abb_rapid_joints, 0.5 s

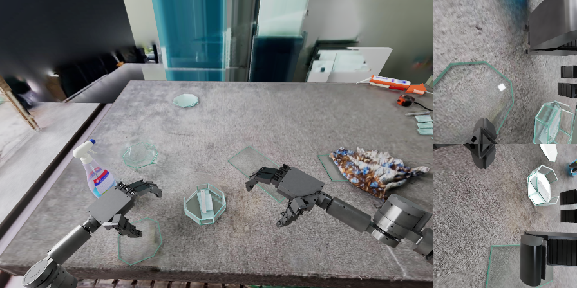R joints -93 61 -128 106 143 -12 61, 408 -173 130, -8 36 -93, -94 -34 -5, 121, tips -60 -29 152, -100 -165 147, -76 -186 143, -6 -90 65. L joints -69 -90 -112 90 -112 -60 -70, 411 265 60, -6 -34 -94, 99 -15 -1, 123, tips -62 49 146, -92 187 127, -70 213 122, -11 105 32. Torso joints 88. Base. Camera 58 1 730, 72 0 -69, 0 -100 -1
T_ROB_R: MoveAbsJ [-92.7,60.7,-128.1,106.2,143.4,-11.8,60.8], vmax, fine, tool0;
T_ROB_R: g_MoveTo 121.0;
T_ROB_R: Set_thumb [-59.6,-28.9,151.6];
T_ROB_R: Set_index [-99.8,-165.4,146.7];
T_ROB_R: Set_middle [-76.1,-186.4,142.9];
T_ROB_R: Set_ring [-5.6,-90.3,64.6];
T_ROB_L: MoveAbsJ [-69.4,-90.0,-112.2,89.5,-111.9,-60.3,-70.3], vmax, fine, tool0;
T_ROB_L: g_MoveTo 123.2;
T_ROB_L: Set_thumb [-61.9,49.4,146.2];
T_ROB_L: Set_index [-92.0,187.4,127.4];
T_ROB_L: Set_middle [-70.1,213.4,122.0];
T_ROB_L: Set_ring [-11.2,104.8,32.0];
Set_torso [88.2];
Set_base [0.0,0.0,0.0];

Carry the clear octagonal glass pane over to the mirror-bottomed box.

T_ROB_R: g_MoveTo 123.5;
T_ROB_R: Set_thumb [-59.7,-29.3,151.6];
T_ROB_R: Set_index [-99.4,-164.8,146.7];
T_ROB_R: Set_middle [-75.7,-185.8,143.0];
T_ROB_R: Set_ring [-5.6,-90.4,64.7];
T_ROB_L: MoveAbsJ [-73.0,-90.0,-112.0,80.2,-113.6,-62.3,-63.8], vmax, fine, tool0;
T_ROB_L: g_MoveTo 123.8;
T_ROB_L: Set_thumb [-62.0,50.0,146.0];
T_ROB_L: Set_index [-92.0,187.5,127.3];
T_ROB_L: Set_middle [-70.0,213.2,122.1];
T_ROB_L: Set_ring [-11.1,104.8,32.3];
